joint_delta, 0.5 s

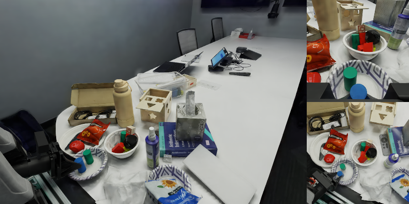R joints 82 93 25 -30 71 95, 168 137 47, 93 -18 -32, -17 -98 6, 25. Camera 60 -347 558, 65 55 -52, 63 -78 -3

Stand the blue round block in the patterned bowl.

R498500498500501501519
